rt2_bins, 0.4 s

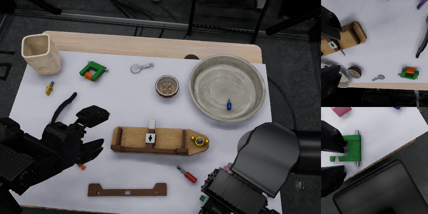R 212 -105 41, -1 0 -100, -87 50 1, 27. L 355 177 154, 54 -40 -74, 75 -18 64, 55. Camera 155 21 759, 41 3 -91, 7 -100 0

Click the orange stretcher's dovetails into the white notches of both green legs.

0 128 128 128 128 128 128 171 121 138 120 118 146 153 82
